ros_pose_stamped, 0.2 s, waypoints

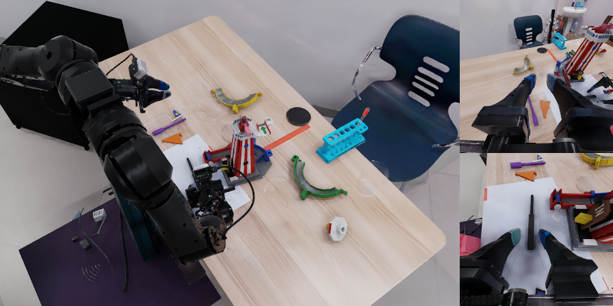R 191 -6 25, 18 82 -55, 97 -23 -3, 33. L 236 215 202, 90 -34 -27, -35 -94 0, 20. Camera -98 -572 1094, 33 47 -82, 83 -56 1
right_pose: {position: {x: 0.1911, y: -0.0056, z: 0.0254}, orientation: {x: -0.694, y: -0.541, z: -0.364, w: 0.305}}
right_gripper: {position: 0.0333}
left_pose: {position: {x: 0.2363, y: 0.2154, z: 0.2022}, orientation: {x: 0.783, y: -0.141, z: 0.596, w: 0.107}}
left_gripper: {position: 0.0196}

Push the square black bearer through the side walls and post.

right_pose: {position: {x: 0.1929, y: 0.0038, z: 0.0187}, orientation: {x: -0.694, y: -0.541, z: -0.364, w: 0.304}}
right_gripper: {position: 0.0340}
left_pose: {position: {x: 0.2363, y: 0.2152, z: 0.2023}, orientation: {x: 0.784, y: -0.142, z: 0.595, w: 0.108}}
left_gripper: {position: 0.0203}
